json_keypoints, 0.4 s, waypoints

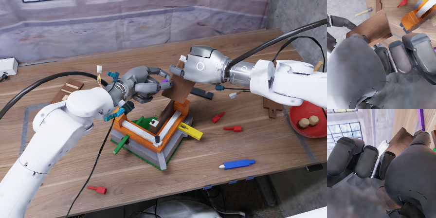R 530 -96 328, 72 -5 -69, -43 -81 -39, 73, tips -40 -117 250, -40 -206 251, -8 -135 151, 11 -139 143, 32 -146 135. L 521 -43 309, -14 -95 -26, 87 1 -49, 8, tips -18 158 235, -18 172 236, 0 141 147, 18 144 139, 35 150 128. Camera 48 86 883, 55 -12 -83, -21 -98 0
{"right": {"points": [443.9, -89.6, 410.5, 550.5, -58.2, 345.6, 510.4, -133.8, 309.5], "thumb": [-39.7, -117.3, 249.6], "index": [-39.5, -206.2, 251.0], "middle": [-8.2, -134.8, 151.3], "ring": [11.0, -138.5, 142.9], "little": [32.3, -146.0, 135.2]}, "left": {"points": [538.0, 71.7, 340.1, 533.5, -42.8, 301.7, 509.1, -43.0, 315.6], "thumb": [-18.3, 158.1, 235.2], "index": [-18.0, 172.3, 235.7], "middle": [0.2, 141.2, 146.5], "ring": [17.9, 144.5, 138.6], "little": [35.4, 150.0, 128.3]}}

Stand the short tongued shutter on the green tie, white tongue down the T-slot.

{"right": {"points": [410.9, -89.2, 444.2, 520.9, -51.9, 382.5, 474.2, -139.1, 340.3], "thumb": [-42.1, -110.5, 248.7], "index": [-42.0, -213.5, 249.6], "middle": [-8.3, -134.9, 151.3]}, "left": {"points": [537.4, 70.6, 340.9, 529.2, -43.9, 304.6, 511.8, -44.1, 314.4], "thumb": [-18.5, 157.4, 235.6], "index": [-18.2, 173.0, 236.0], "ring": [17.9, 144.5, 138.5]}}
